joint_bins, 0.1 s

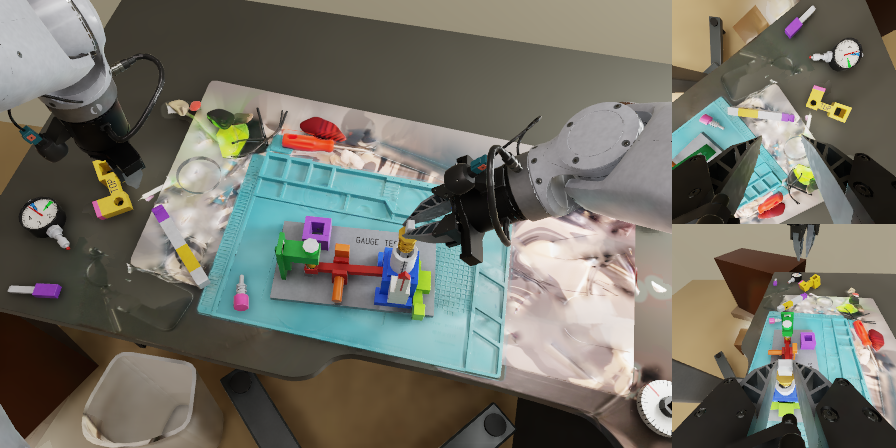R joints 32 -71 -70 -90 99 -20 43, 416 -5 185, -7 74 -67, 100 6 -3, 15. L joints -41 -57 88 -75 89 -34 47, 455 393 169, -1 0 -100, 62 78 -1, 46. Camera 83 40 790, 47 7 -88, 16 -99 0

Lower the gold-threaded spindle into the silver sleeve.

128 128 128 128 128 128 128 0 128 128 128 128 128 128 128 143
